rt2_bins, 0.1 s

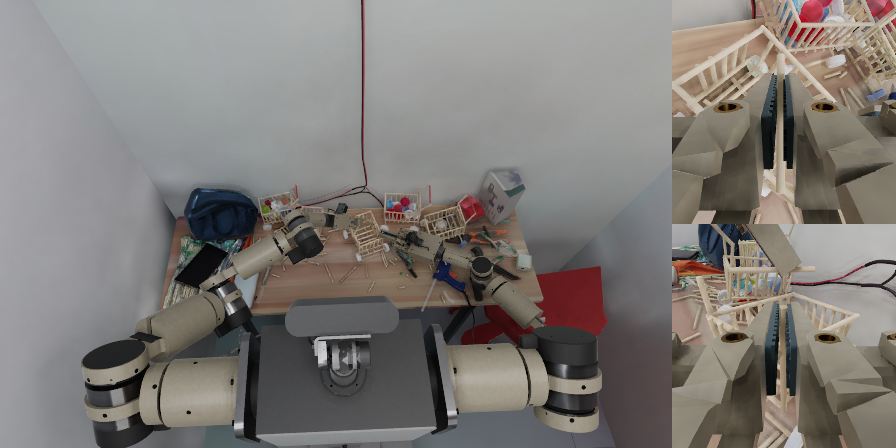R 504 -157 134, 52 82 -24, 85 -52 7, 4. L 551 -77 146, 39 -59 -71, -45 -79 42, 3. Camera -147 7 1267, 52 -1 -85, -4 -100 -2

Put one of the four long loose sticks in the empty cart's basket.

0 128 128 128 128 128 128 249 130 127 125 126 132 140 255
